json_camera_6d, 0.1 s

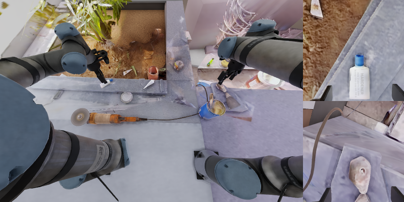R 489 -128 649, 11 58 81, 92 -36 13, 87. L -324 -155 663, 2 38 93, 51 80 -33, 87. Camera 648, -2 -37 -93
{"right": {"position": [0.489, -0.128, 0.649], "rotation": [-0.368, -0.729, 0.578, 0.923, -0.362, 0.132], "gripper": 0.087}, "left": {"position": [-0.324, -0.155, 0.663], "rotation": [0.862, -0.475, 0.178, 0.507, 0.796, -0.332], "gripper": 0.087}}

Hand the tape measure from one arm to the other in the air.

{"right": {"position": [0.478, -0.141, 0.656], "rotation": [-0.466, -0.689, 0.555, 0.881, -0.417, 0.223], "gripper": 0.088}, "left": {"position": [-0.324, -0.154, 0.663], "rotation": [0.862, -0.475, 0.179, 0.507, 0.796, -0.332], "gripper": 0.087}}
